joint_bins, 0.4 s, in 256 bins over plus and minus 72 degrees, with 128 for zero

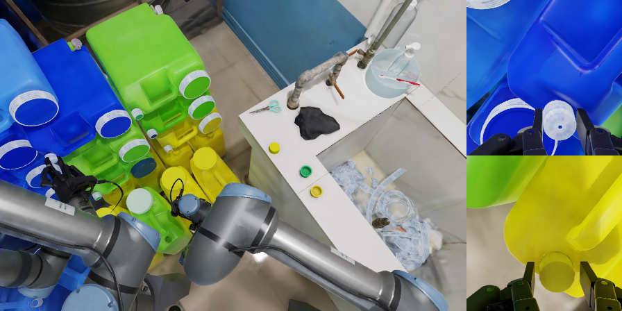R joints -18 -177 -79 -13 90 -13, 317 240 -462, 0 0 -100, 100 -9 0, 43. L joints -9 -137 -149 -75 -56 -129, 344 684 -25, 68 73 0, 45 -42 -79, 32. Camera 154 27 877, 34 9 -94, 20 -98 -2

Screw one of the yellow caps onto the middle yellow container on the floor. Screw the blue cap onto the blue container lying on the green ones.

128 128 128 128 128 128 9 128 127 128 129 128 131 1
